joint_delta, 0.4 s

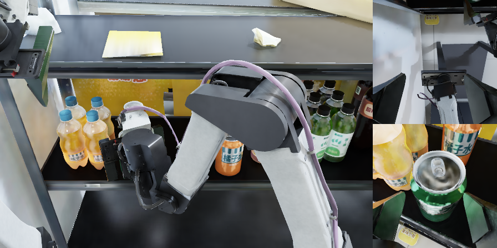R joints 58 118 46 61 34 6, 332 132 65, 90 40 -16, 41 -91 2, 87. L joints 16 71 99 -93 8 16, 190 271 308, 44 -2 -90, -2 -100 1, 87. Camera -246 -4 566, 81 0 -58, 0 -100 0

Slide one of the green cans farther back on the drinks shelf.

R489502500498477499500
